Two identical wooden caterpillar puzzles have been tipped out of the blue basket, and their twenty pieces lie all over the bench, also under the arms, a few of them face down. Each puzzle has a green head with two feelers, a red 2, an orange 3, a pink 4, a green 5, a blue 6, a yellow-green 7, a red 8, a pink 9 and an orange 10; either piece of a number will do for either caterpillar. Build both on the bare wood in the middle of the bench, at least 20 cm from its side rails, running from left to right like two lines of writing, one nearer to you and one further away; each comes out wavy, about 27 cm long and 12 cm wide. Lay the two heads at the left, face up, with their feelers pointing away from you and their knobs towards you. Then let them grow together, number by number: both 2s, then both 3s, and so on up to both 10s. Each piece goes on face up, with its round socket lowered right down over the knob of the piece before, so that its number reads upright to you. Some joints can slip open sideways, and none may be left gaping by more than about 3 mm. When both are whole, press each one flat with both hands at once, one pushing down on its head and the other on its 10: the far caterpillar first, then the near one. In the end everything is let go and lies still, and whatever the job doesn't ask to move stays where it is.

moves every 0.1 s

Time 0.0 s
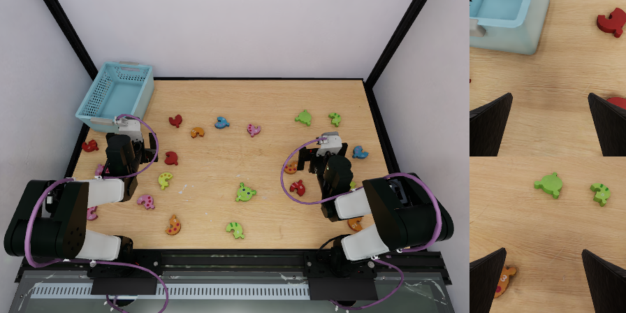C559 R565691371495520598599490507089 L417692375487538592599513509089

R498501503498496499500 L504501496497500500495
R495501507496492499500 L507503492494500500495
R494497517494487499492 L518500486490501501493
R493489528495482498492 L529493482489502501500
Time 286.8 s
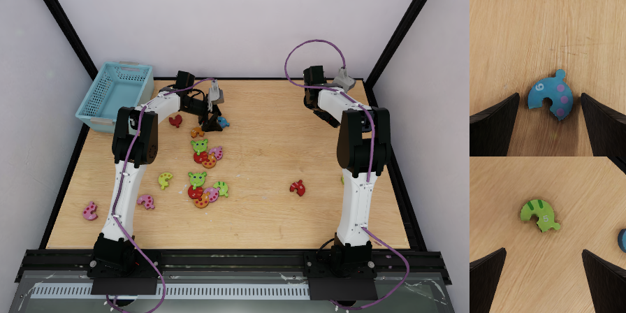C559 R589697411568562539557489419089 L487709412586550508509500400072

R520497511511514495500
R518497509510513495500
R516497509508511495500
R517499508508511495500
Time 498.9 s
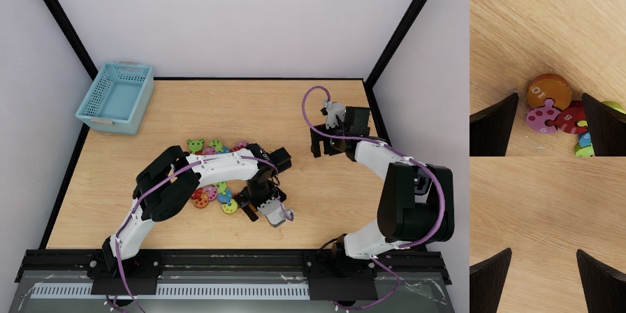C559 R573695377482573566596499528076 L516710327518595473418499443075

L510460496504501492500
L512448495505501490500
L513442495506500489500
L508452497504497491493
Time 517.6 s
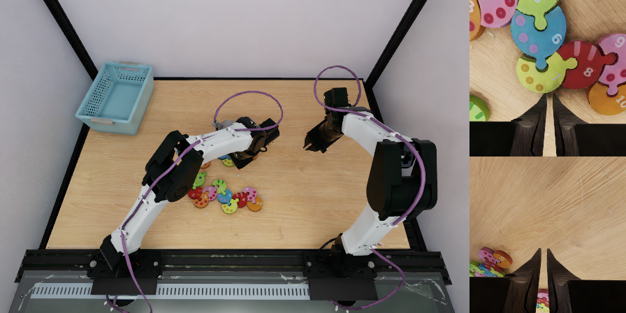C559 R560696376494593536562532428006 L499710366469588536577500564006

L507496495
L510496493
L510496494
L511495495
L513494494
L513494494
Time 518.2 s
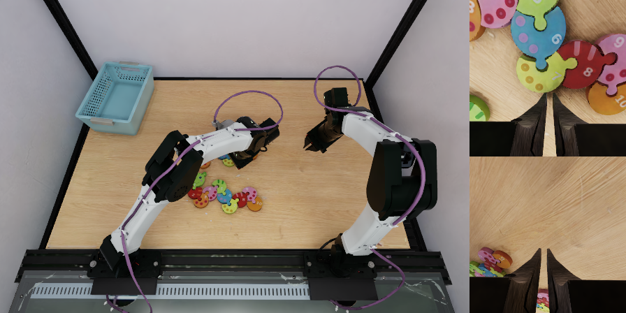C559 R560696376494593536562531428006 L500710366470588536577500564006

L512494494
L510497494
L509498494
L509498494
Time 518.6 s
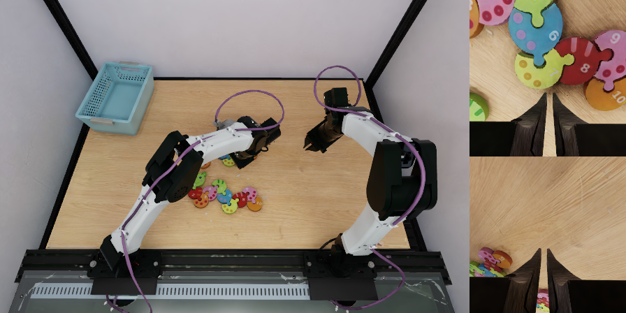C559 R560696376494593536562531428006 L500709366470588537577500564006

L509498495
L508498495
L505501496
L501504497
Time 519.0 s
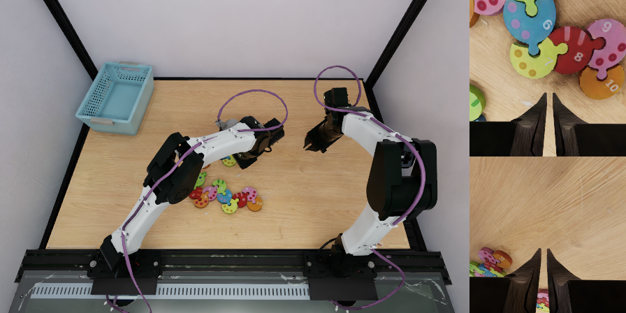C559 R560696376494593536562531428006 L503708365471588538577498563006

L499505499
L499505500
L499505500
L499505500
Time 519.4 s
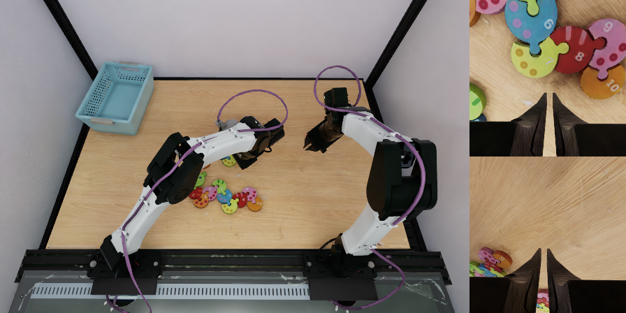C559 R560696376494593536562531428006 L503708365471588537577498564006

L499505500
L499504500
hold
hold
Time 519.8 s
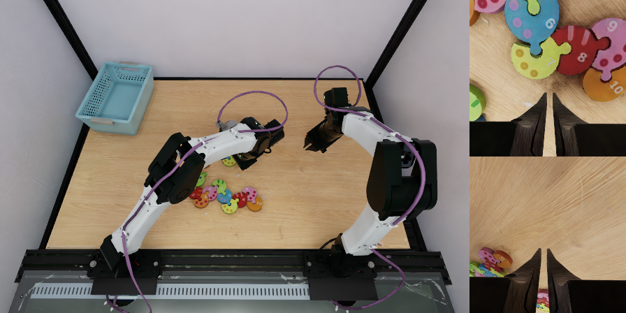C559 R560695376494593536562532428006 L503709365470588537577499564006

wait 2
L501498501
L501496501
L501494500
L501493499
L503480498502500498500
L506466498503500496500
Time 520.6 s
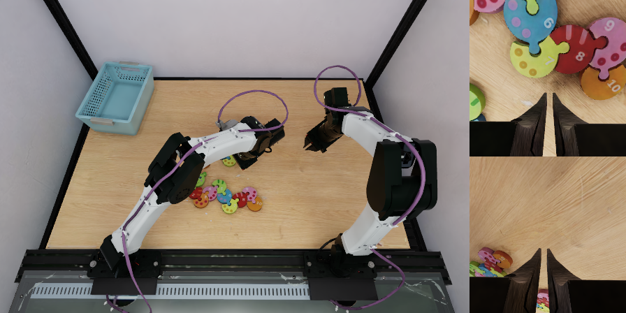C559 R560695376494593536562532428006 L503708365471588537577499564006

L507463498504500495500
L512453498505501493500
L514446497506501491500
R495493497498499499500 L507451503505503491500
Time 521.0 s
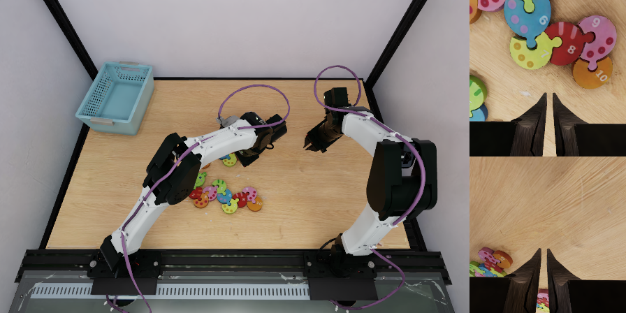C559 R560695376494593536562531428006 L505701365474588539577495563006

R490486494497499498500 L498460508502504491500
R480480493496497496500 L481466513499506493500
R470477491495494495500 L468472517496508495500
R470481490494494496500 L465476517495508496500
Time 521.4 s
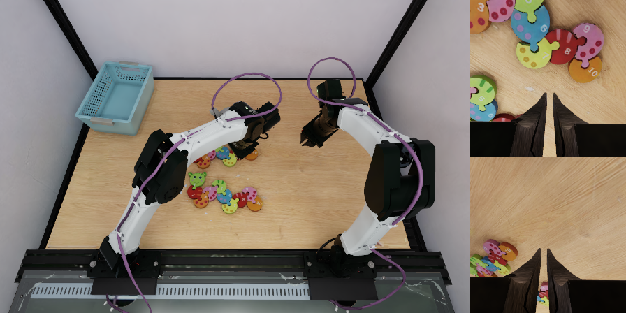C559 R555688377496593535566529431006 L500694368479591537578493562006

R469488490493494495500 L465477518495509496500
R471497489490495494500 L466479516495510496500
R469502489489494493500 L465482514494510496500
R465503490489492493500 L462483516494509496500
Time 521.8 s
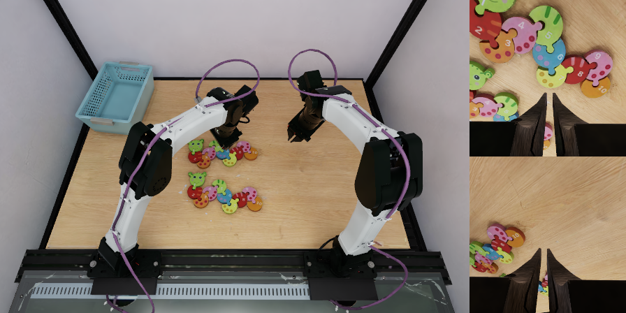C559 R544685377497595531573523435006 L489692374482594530581496559006

R465504491490492493500 L460483518494508496500
R475504491492495494500 L470484512496508497500
R476507491492495493500 L473486510496508497500
R477509490491495492500 L474488509495508497500
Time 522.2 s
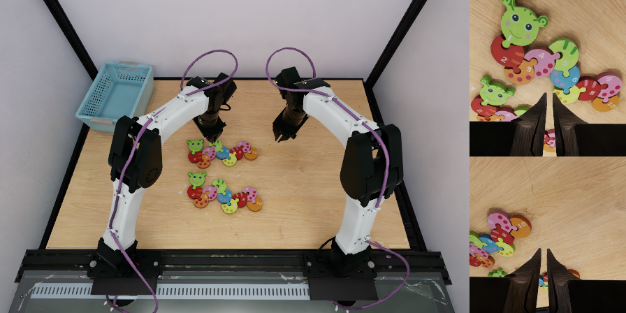C559 R534685377500597525579516441006 L478692379485596524582499557006

R474509493492494492500 L473489511495508497500
R473511493492493492500 L471491514495507497500
R478513490492494492500 L473498514495506498500
R482513491493495493500 L477507510494506499500
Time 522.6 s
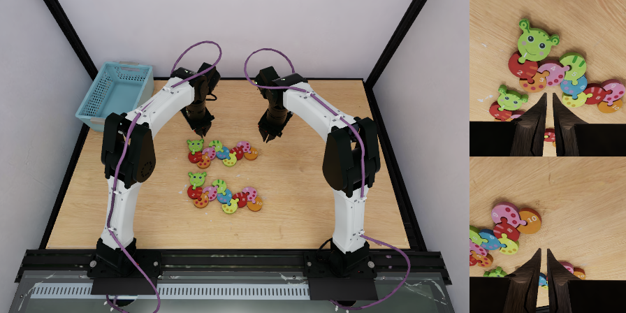C559 R525688378503598521584508447006 L469690383488597520584499555006

R485513492494496493500 L482511508494506499500
R486512492495497494500 L485510507495506499500
R491508493496498495500 L490503507497505498500
R493508493497499496500 L492500508500504498500
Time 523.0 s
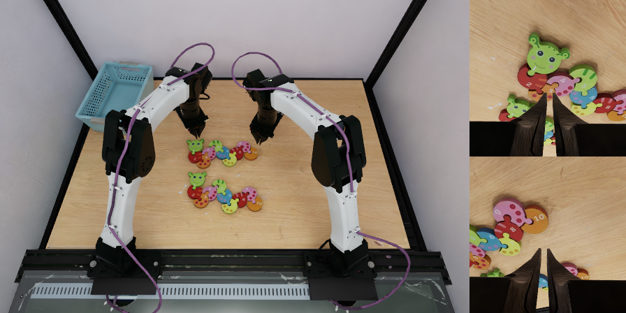C559 R520691378506598518587504450006 L464693385489598516585501553006

R494507494498499497500 L494501509501504498500
R495507496498499497500 L495502508501503498500
R496509496 L496504507501503498500
R497511496499500498500 L497506507
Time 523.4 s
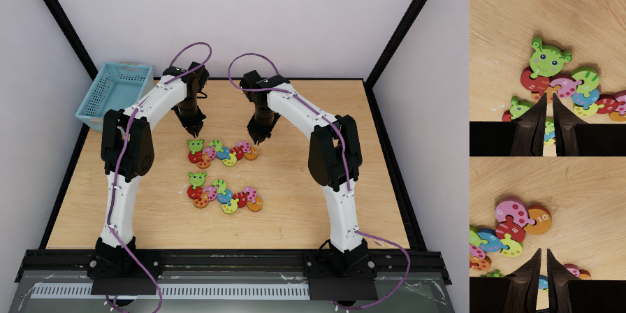C559 R518692378506598518587503451006 L463694386490598515586501552006

R499511495 L498507506
R499511495 L498508504
R500513493 L498510502
R501513491497500498500 L497509501500501500500
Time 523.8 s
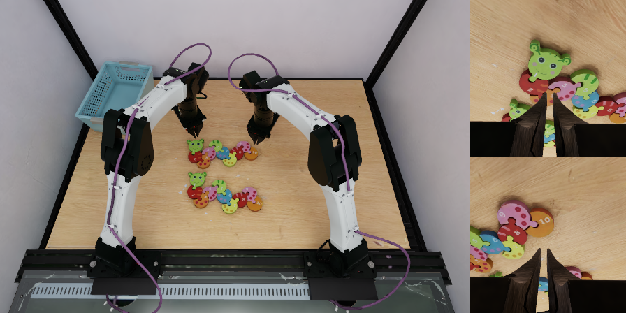C559 R518693379506598519587504451006 L463695386491598516586500551006

R502512490497500497500 L497507501
R502510490497500498500 L498505502
R502510490497500498500 L498505502
R501510490497500498500 L498504502
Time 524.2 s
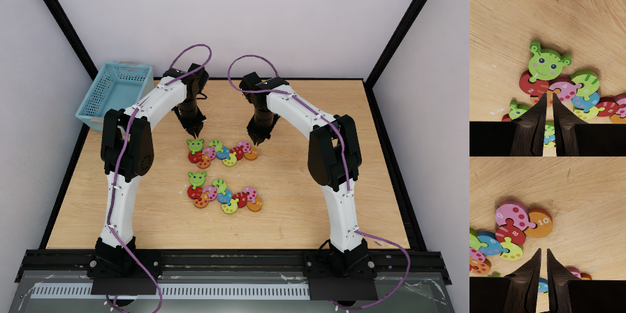C559 R518694378506598519587504451006 L463696386491598516586500551006

R501508491497500498500 L497504502
R501507492498500498500 L497504501
R501506492498500498500 L498502501
R501505494
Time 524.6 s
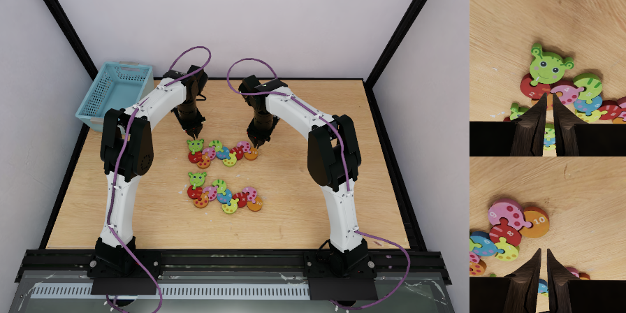C559 R518696377507598517587502451006 L462697386490598515586500551006

R500501498 L500498501
L501498501
R501498501 L500498500
L500498500
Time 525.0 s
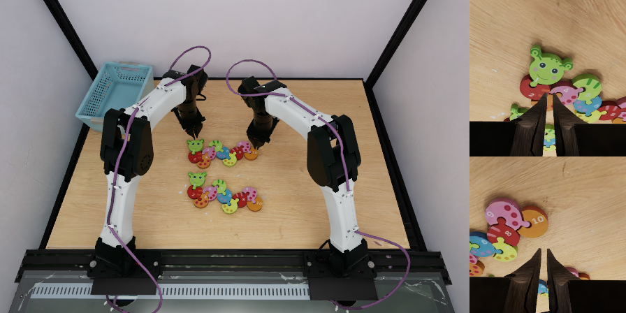C559 R518696376508598516587501451006 L462697387491598516586500550006

L500498500
L500498500
L500498500
L500498500
L500498500
R499501502 L501500501
R498503503501500501500 L501502502
R497510504 L501509503501500499500
R497517505 L502516504
R497525503 L501524504
R498531502 L500529503
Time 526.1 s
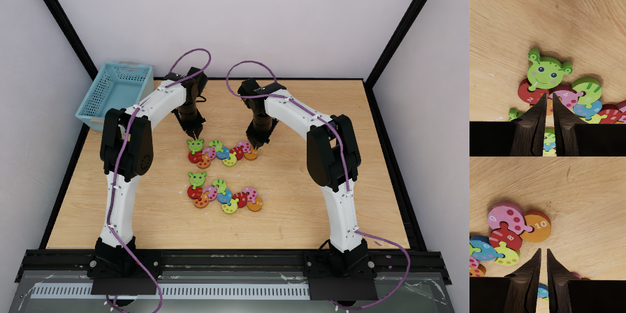C559 R518699377507598518587502451006 L462700387492598517586499551006

R499532500 L500529501
R499531498 L499529500499500500500
R499525499 L500525500
R498520501 L501521502
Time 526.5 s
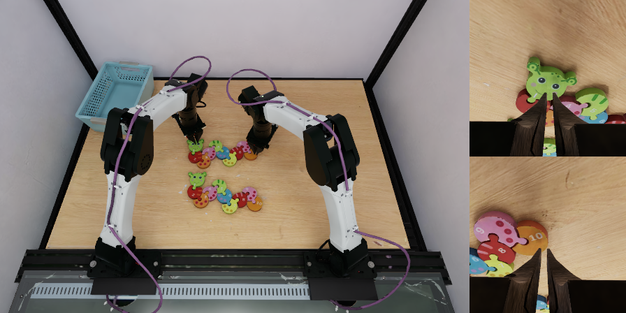C559 R518705376508598518587502451006 L462706387492598516586499551006

R498517501499500500500 L500519500499500501500
R500517498498500499500 L499518498498500501500
R502520494496500497500 L497521494496500502500
R504522491494500497500 L496523492495500503500
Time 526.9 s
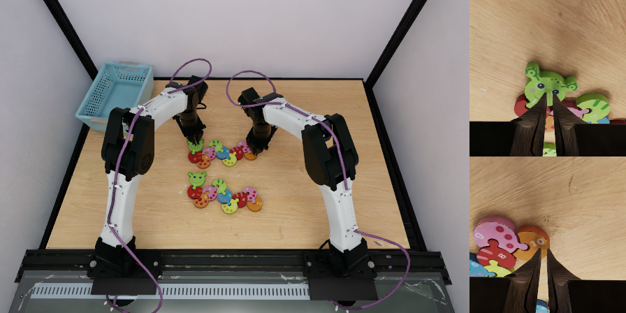C559 R518707377508598518587502451006 L462708387492598517586499551006

R505523491494500496500 L496524491494500503500
R505523489494500496500 L496524490494500503500
R506524489493500496500 L495525490494500503500
R506525488493500496500 L495526489493500504500
R506525488493499496500 L495525489493500503500
R506525488493499496500 L495525489493500503500
R506525488493500496500 L495525489493500503500
R506525488493500496500 L495525489493500504500
R505521490494500496500 L496522491494500503500
R504518492495500497500 L497518493496500503500
R501512495497500498500 L498513496497500502500
R499507498498500499500 L500507499499500501500
R500507498 L500507499
R500507498 L500508499
R500507498 L500508499
R500507498 L500508499
R500507498 L500508499
R500507498 L500508499
R500507498 L500508499
R500507498 L500508499
R500507498 L500508499
R500507498 L500508499
R500507498 L500508499
R500507498 L500508499
R500507498 L500508499
R499505498499500500500 L500506500
R499503499 L500504500500500501500
R500502498 L500502499
R500501497 L500501499
R501487497500499500500 L500488498501500500500
R501474497501500501500 L499476498
R499457501505499503500 L501459501505500499500
R497441505508499505500 L502442504509500497500
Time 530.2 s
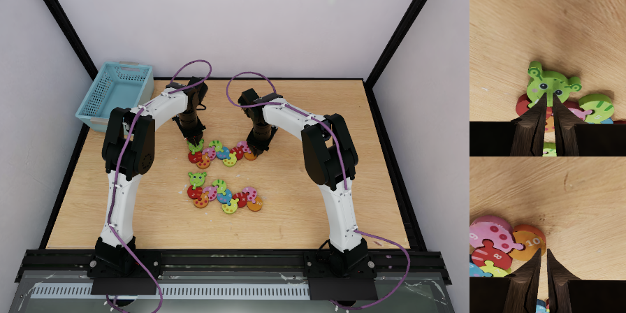C559 R519707375509598516587500451006 L462708385491599514586501551006

R496440504510497506500 L504440504511500497500
R494443502510496506500 L506441503512500496500
R495452487508491505500 L508450490509499497500
R496462471504486502500 L509462474505499499500
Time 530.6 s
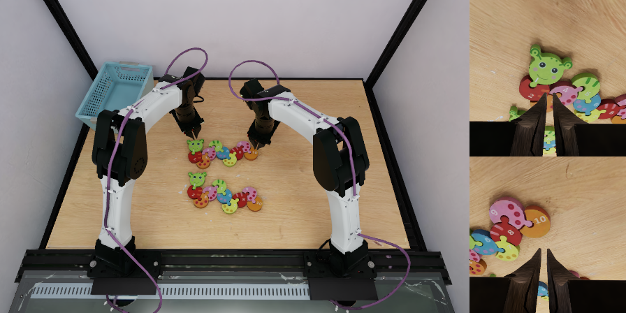C559 R518695374505597522588506453006 L462696385494598521586494551006

R497470458502483500500 L507473463
R497472455502482501500 L508478459500499501500
R498473456501483501500 L508479464
R499477457501483501500 L507481467501498501500
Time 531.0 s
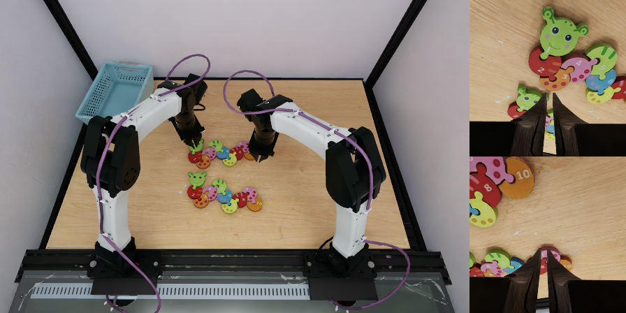C559 R518691360504598522594504467006 L463693374494598518587497549006

R497481457501483502500 L505484467501497501500
R497486465501486502500 L505485474502497501500
R496490466501486502500 L504488474502498501500
R495491469501487503500 L504489475502498501500
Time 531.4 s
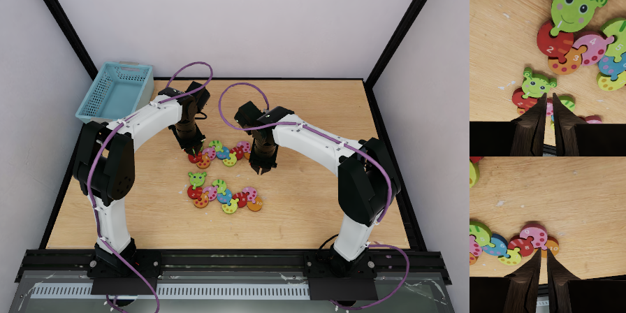C559 R519690348504598520598501479006 L464693365493599515587499550006

R496494467500487502500 L504491474502498501500
R495494467500487503500 L506490476503498500500
R494493473501488504500 L506491481504498500500
R495494475501490504500 L507492485505498499500
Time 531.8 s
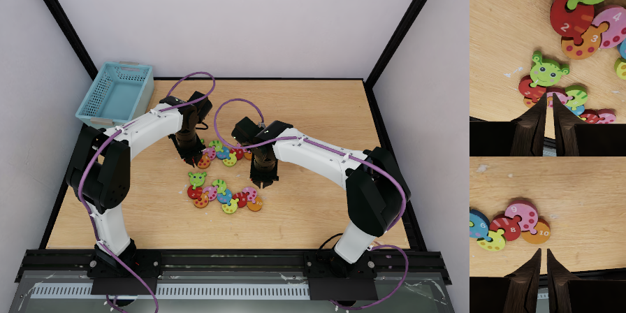C559 R520692337504598519600498490006 L465694356491599512587502549006

R493495480501491505500 L507494490506498499500
R492496482501492505500 L506496492506498499500
R492498486501493505500 L505497496506498499500
R493499488501493505500 L505497499505498499500
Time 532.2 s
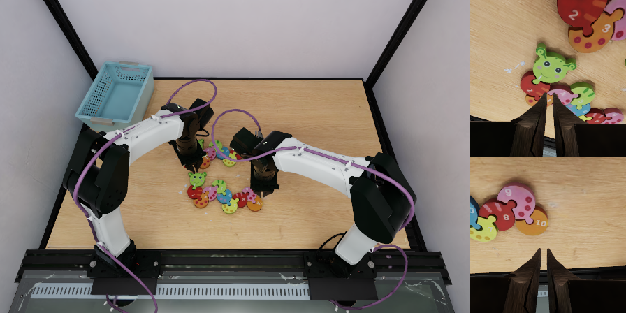C559 R520694332504598518600497496006 L465696353491599511587502549006

R493496492501495505500 L505495502506498499500
R493496495501496506500 L505495502506498499500
R492496498502497506500 L504496501505498500500
R493497498501497506500 L503496501505499500500
